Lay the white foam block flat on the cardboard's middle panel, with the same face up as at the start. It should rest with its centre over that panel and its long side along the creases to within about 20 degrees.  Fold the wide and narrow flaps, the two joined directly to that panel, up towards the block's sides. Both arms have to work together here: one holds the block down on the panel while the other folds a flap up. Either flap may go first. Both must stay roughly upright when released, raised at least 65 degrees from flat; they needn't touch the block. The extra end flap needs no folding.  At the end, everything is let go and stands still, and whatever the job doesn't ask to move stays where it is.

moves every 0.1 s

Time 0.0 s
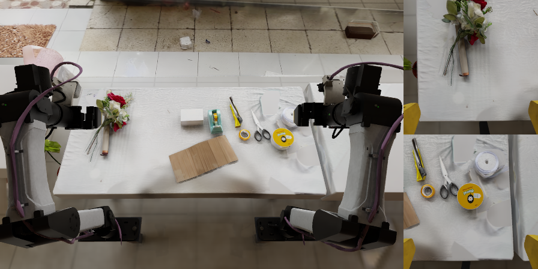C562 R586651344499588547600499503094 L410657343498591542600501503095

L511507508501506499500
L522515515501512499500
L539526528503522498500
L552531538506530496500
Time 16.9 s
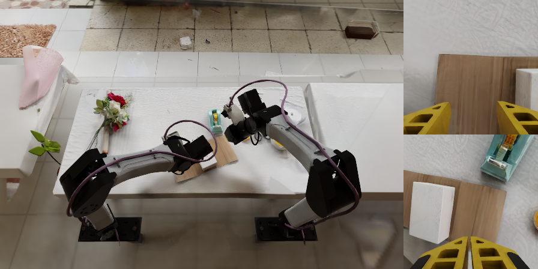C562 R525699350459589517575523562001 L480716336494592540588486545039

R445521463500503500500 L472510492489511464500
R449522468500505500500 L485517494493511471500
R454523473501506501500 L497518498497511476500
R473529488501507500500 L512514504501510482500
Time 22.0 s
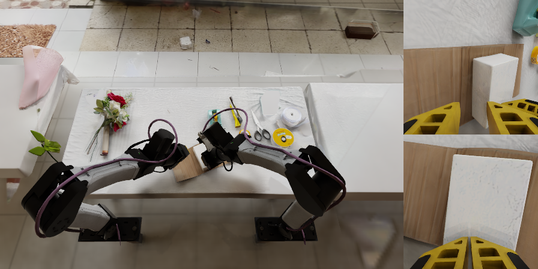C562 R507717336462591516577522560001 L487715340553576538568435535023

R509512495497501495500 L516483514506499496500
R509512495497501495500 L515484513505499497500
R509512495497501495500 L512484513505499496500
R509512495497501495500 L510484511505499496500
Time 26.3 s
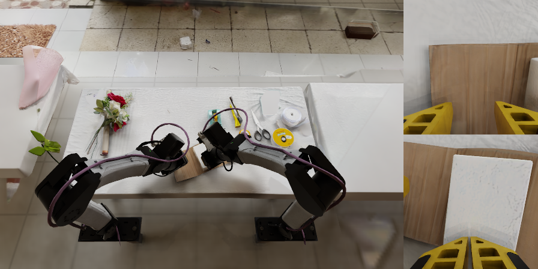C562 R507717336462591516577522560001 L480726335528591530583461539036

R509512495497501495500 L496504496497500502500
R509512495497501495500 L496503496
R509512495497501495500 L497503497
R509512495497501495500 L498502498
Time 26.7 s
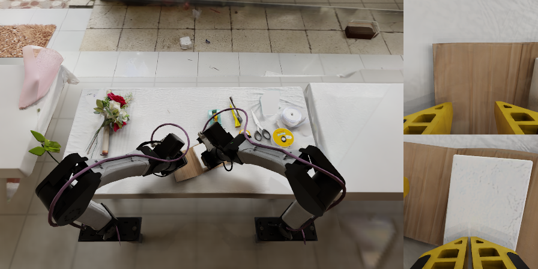C562 R507717336462591516577522560001 L480726334527592529584463540036

R509512495497501495500 L498502498
R509512495497500495500 L498502498
R509512495497500495500 L498502498
R509512495497501495500 L498502498
R509512495497501495500 L499502498
R509512495497501495500 L499502498
R509512495497501495500 L499502498
R509512495497501495500 L499501498
R509512495497500495500 L499501498
R509512495497500495500 L499501498
R509512495497501495500 L499501498
R509512495497501495500 L499501499
R509512495497501495500 L499501499
R509512495497500495500
R509512495497501495500 L495498495499500503500
R509512495497501495500 L491495492497500505500
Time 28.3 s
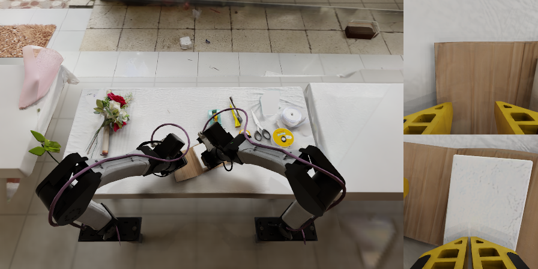C562 R507717336462591516577522560001 L479727334526592528584464540036

R509512495497501495500 L484495490496500508500
R509512495497500495500 L478496488495499510500
R509512495497500495500 L482499491497499508500
R509512495497501495500 L488500497500499506500
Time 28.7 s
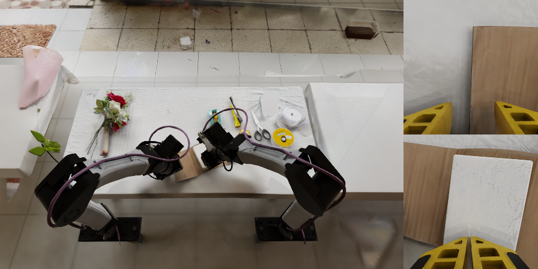C562 R506717336462591516577522560001 L474728328517597519587476542036

R509512495497501495500 L496500504504499502500
R509512495497501495500 L498501507505499501500
R509512495497500495500 L501502509505499500500
R509512495497501495500 L505502512506499499500
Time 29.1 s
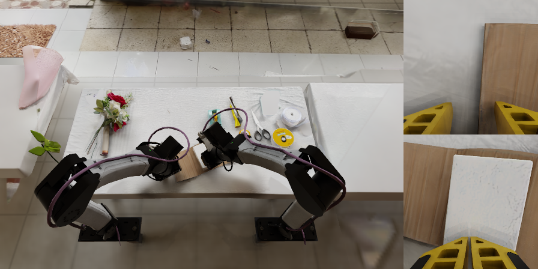C562 R506717336462591516577522560001 L473729327516597518588478542036

R509512495497501495500 L508501514506499499500
R509512495497501495500 L511501516506499499500
R510512495497501495500 L514500517505499499500
R509512495497500495500 L515500516505499499500
R509512495497501495500 L514500514505499499500
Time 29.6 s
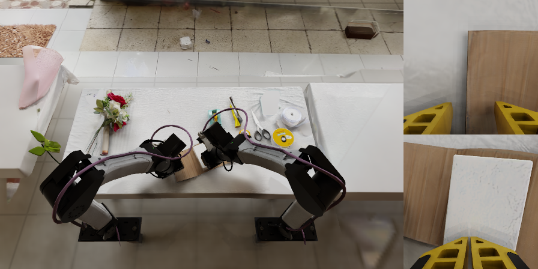C562 R506717336462591516577522560001 L475729330515597519588478542036

R509512495497501495500 L513499512505499499500
R509512495496501495500 L510499511504498499500
R509512495497500495500 L508499510504498499500
R509512495497500495500 L507499509504498498500
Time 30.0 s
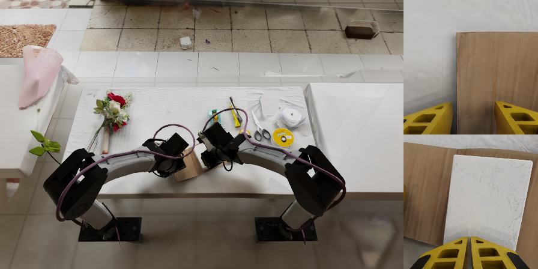C562 R506717336462591516577522560001 L476729331515597519588478541036

R509511495497501495500 L506499508504498498500
R509512495497501495500 L506499508504498498500
R509512495497501495500 L506499508504498498500
R509511495497501495500 L505499508504498499500
R509512495497501495500 L505499507504498499500
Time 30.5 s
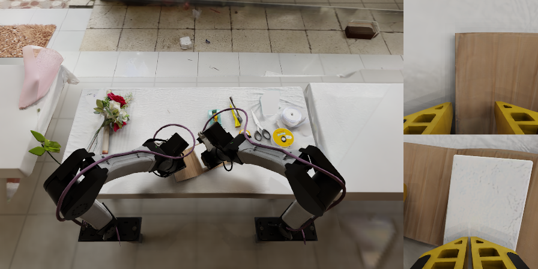C562 R506717336462591516577522560001 L477729331515597520588478541036

R509512495497500495500 L505499507503498499500
R509512495497500495500 L505499507503499498500
R509512495497501495500 L505499507503499498500
R509512495497501495500 L505499507503499498500
R509512495497501495500 L505499507503499498500
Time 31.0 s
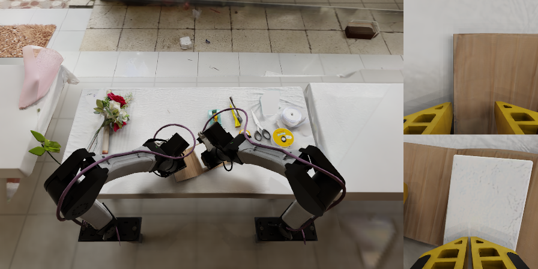C562 R506717336462591516577522560001 L477729331515597521588477542036

R509512495497500495500 L504499506503499499500
R509512495497501495500 L503499505503499499500
R509512495497501495500 L503499505
R509512495497501495500 L505498506
R509512495497500495500 L507497507
R509512495497500495500 L508497508
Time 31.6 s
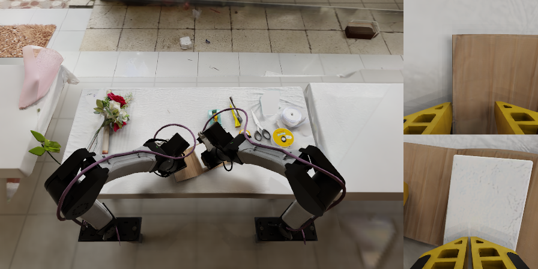C562 R506717336462591516577522560001 L477729331514597521588478542036

R509512495497501495500 L510496509
R509512495496501495500 L510496508503499498500
R509512495496501495500 L510496508503499497500
R509512495497500495500 L510496508503500496500
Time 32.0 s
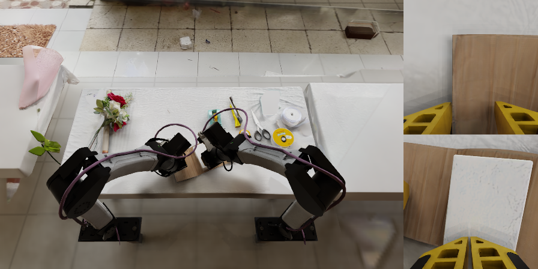C562 R506717336462591516577522560001 L477729331513597520588480542036

R509511495497501495500 L510496508503500496500
R509511495497501495500 L510496508503500496500
R509511495497501495500 L510496508503500496500
R509511495497500495500 L510496508503500496500
R509511495497500495500 L510496508503500496500
R509511495497501495500 L510496508503500496500
R508511495497501496500 L510496508503500496500
R509511495497501496500 L510492508505500494500
R509511495497500495500 L510489508506500491500
R509512495497501495500 L510486508507500489500
R509512495497501495500 L510483508508500487500
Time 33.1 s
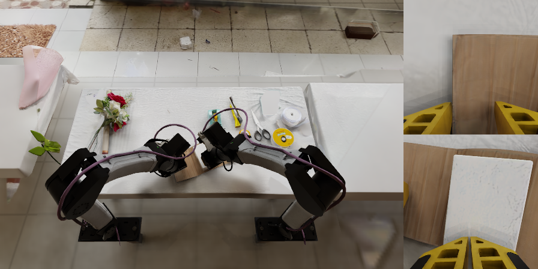C562 R506717336462591516577522560001 L477729331514597522588477542036

R509511495497501495500 L510479508510500482500
R509512495497501495500 L511475508512500478500
R509512495497500495500 L512471509514500473500
R509511495497500495500 L512469510516500471500
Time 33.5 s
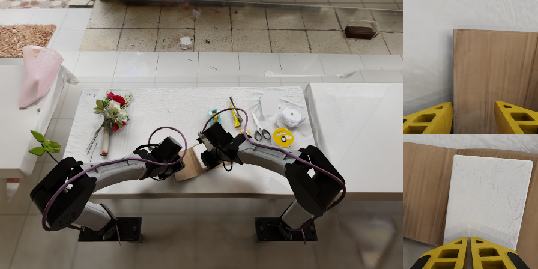C562 R506717336462591516577522560001 L477727331529591528583461541036

R509512495497501495500 L513468511517501471500
R509512495497501495500 L514467512517501470500
R509511495497501495500 L519463517515501476500
R509512495497500495500 L522459521512501481500
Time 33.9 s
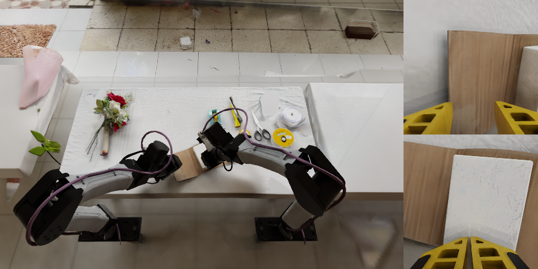C562 R506717336462591516577522560001 L478723331546581536573442537036

R509512495497500495500 L528459526510501486486
R509512495497501495500 L527463527508501489486
R509512495497501495500 L524469525507500492492
R509512495497501495500 L517479517505500494500
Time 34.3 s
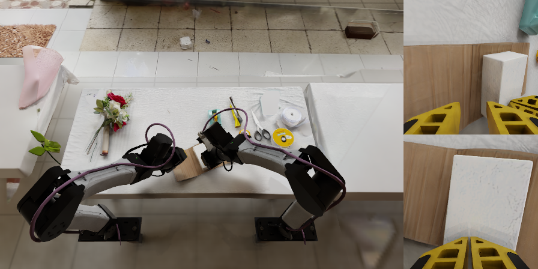C562 R506717336462591516577522560001 L485717338552576540568436534023

R509512495497501495500 L514482513504500495500
R509512495497500495500 L513482512504500495500
R509512495497500495500 L515481513504501495500
R509512495497501495500 L515481511504501495500
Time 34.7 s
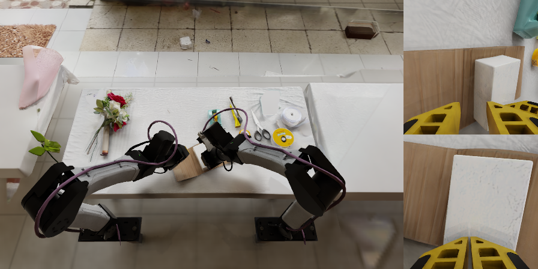C562 R506717336462591516577522560001 L487716340552575540568435535023

R509512495496501495500 L515482510504501496500
R509512495496501495500 L515483509503501496500
R509512495497500495500 L514484509503501496500
R509511495497500495500 L511485508503501497500
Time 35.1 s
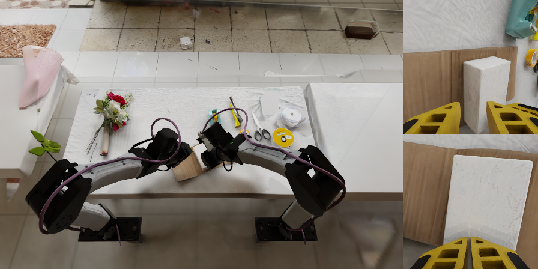C562 R506717336462591516577522560001 L490715342553575540567434534023

R509511495497501495500 L508487505503501497500
R509511495497501495500 L507487504503501497500
R509511495497501495500 L506487503503500497500
R509511495497500495500 L506487503503500497500
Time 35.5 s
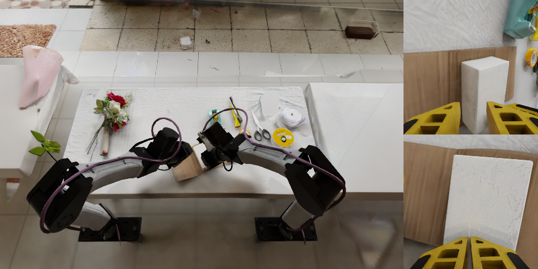C562 R506717336462591516577522560001 L491715342553575540567434534023

R509511495497500495500 L505487504503500497500
R509511495497501495500 L504488504503500497500
R509511495497501496500 L503489504503500498500
R509511495497501495500 L502492503
